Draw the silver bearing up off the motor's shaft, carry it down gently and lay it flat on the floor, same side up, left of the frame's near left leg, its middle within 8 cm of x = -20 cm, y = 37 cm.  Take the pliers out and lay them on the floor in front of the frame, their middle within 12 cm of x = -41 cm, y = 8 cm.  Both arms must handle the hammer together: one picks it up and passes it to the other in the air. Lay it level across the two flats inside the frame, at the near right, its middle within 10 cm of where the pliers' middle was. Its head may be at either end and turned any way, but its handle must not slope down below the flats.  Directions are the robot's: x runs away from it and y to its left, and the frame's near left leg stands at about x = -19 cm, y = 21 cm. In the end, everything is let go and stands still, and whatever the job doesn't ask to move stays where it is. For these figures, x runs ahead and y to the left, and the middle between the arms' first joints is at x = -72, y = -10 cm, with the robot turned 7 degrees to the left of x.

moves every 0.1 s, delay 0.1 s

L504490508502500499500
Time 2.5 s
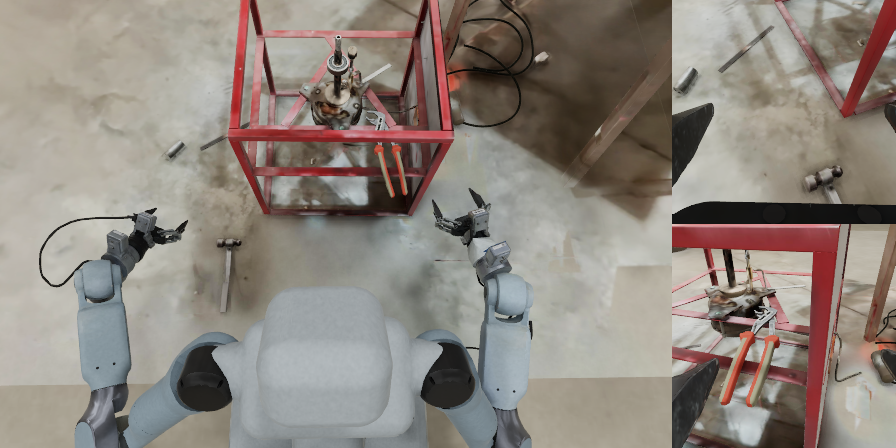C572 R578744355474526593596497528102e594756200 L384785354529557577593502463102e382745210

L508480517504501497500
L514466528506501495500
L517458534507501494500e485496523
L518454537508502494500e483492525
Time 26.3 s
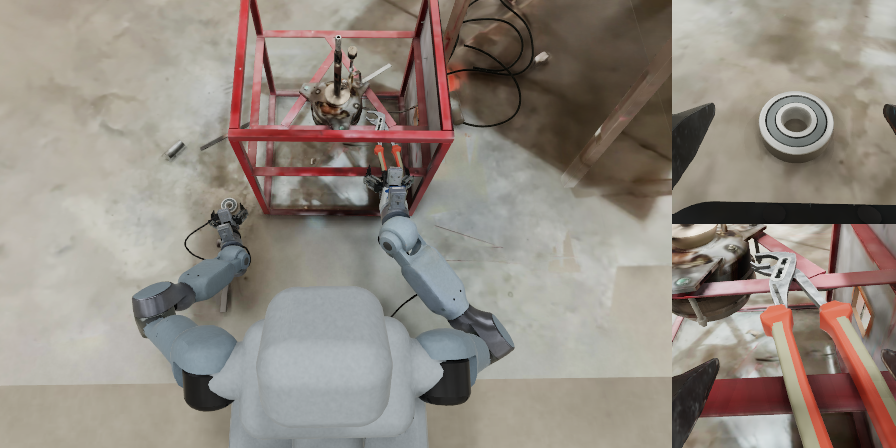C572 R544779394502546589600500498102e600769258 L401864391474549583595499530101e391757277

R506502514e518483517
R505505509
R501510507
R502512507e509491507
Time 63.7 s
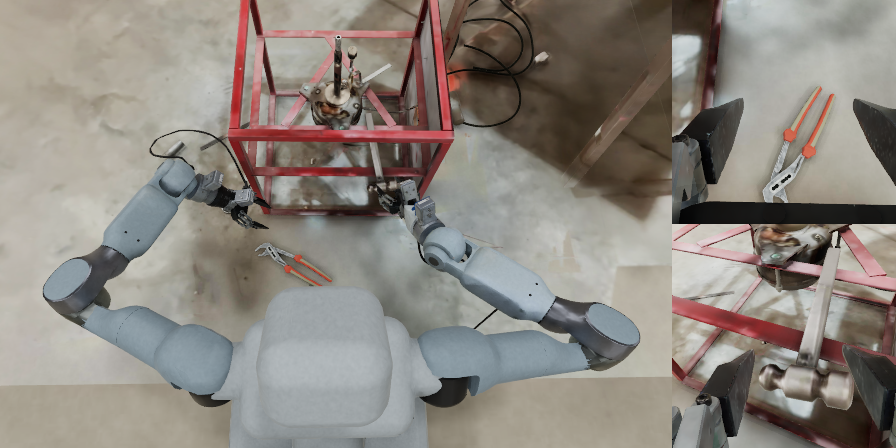C572 R540767372466551579592500539060e637711258 L454794351571569487495486401069e368715282

R501504498
R501504498
R500504498
R500504498
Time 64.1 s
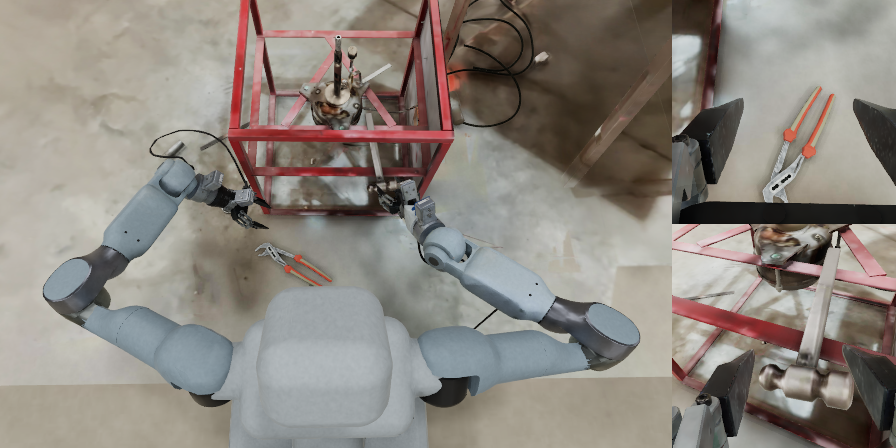C572 R540767372466551579592500539060e637711258 L454794351571569487495486401069e368715282

R501504498
R501504498
R500503498
R500503499
R500503499
R501503499
R501503498
R501503498
R501503499
R500503499
R500503498
R500503498
R500503499
R500503499
R500503499
R501503498
R501503498
R501503499
R500502499
R500502499
R501502499
done
